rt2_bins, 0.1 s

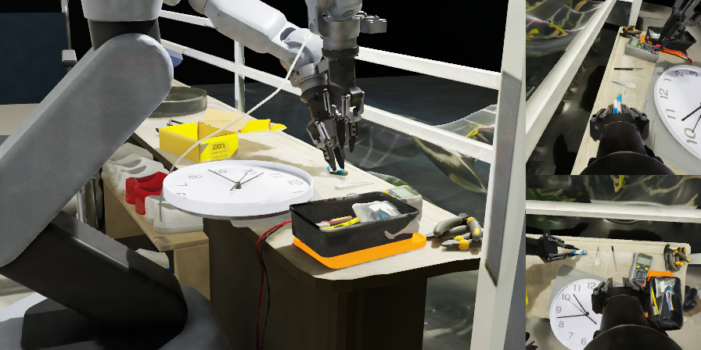R 394 -93 119, 11 2 -99, 21 -98 1, 31. L 455 93 17, 12 -52 -84, -93 -35 9, 22. Camera -113 -1312 444, 26 92 -28, 96 -27 0

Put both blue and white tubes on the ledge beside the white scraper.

0 128 128 128 128 128 128 168 128 127 128 128 128 128 210
